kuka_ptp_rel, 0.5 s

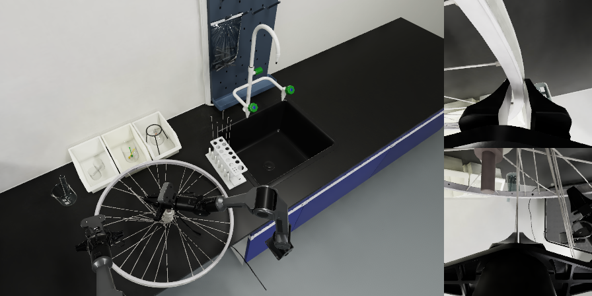R joints 45 106 -64 0 -28 5, 380 78 212, 71 70 -12, -70 72 4, 3. L joints -5 87 -58 15 35 -6, 377 304 133, 61 7 -79, 13 97 19, 14. Camera -236 142 1235, 51 -34 -79, -56 -83 0

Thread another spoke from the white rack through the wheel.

R: PTP_REL {A1 -0.15, A2 0.49, A3 -0.29, A4 -0.30, A5 1.05, A6 0.76}
R: GRIP(0.0)
L: GRIP(9.1)
